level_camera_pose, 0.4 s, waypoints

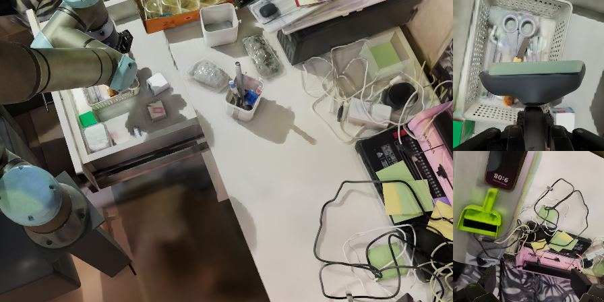R 326 938 26, 35 88 32, -65 -1 76, 88. L -287 1368 698, 9 100 -2, 82 -6 56, 25. Camera 1371, 0 95 32, 100 0 0
R581734257535588532435499576088 L428842425509600498582494556025

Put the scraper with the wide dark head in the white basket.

L412848441510599496592493539000
